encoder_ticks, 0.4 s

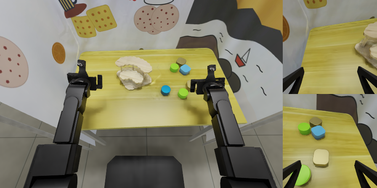R joints -5 9 -1 -85 1 -1 33, 605 -291 146, 84 -13 -53, -5 -98 17, 99. L joints 6 -9 1 87 0 1 -33, 614 288 170, 86 12 -49, 5 -99 -16, 99. Torso joints 0. Base. Camera 219 22 668, 50 0 -86, 1 -100 0
1987,2153,2037,1083,2056,2037,2427,99,2118,1942,2060,3039,2046,2054,1667,99,0,0,0,2048

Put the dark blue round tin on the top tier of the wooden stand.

1987,2153,2037,1083,2056,2037,2427,99,2118,1942,2060,3039,2046,2054,1667,99,0,19,7,2048
